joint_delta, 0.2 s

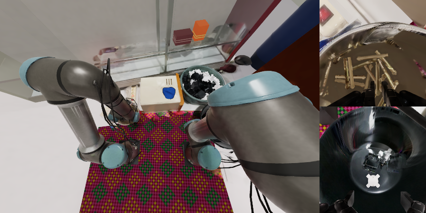R joints 16 -97 132 -125 -90 21, 227 -571 94, -1 0 -100, 100 -8 -1, 87. L joints 82 -54 145 -178 -88 -147, 346 347 -157, -5 4 -100, -65 -76 0, 17. Camera 67 9 747, 38 1 -93, 2 -100 -1

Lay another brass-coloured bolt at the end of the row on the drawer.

R500500500500500500501 L500512499488500501501
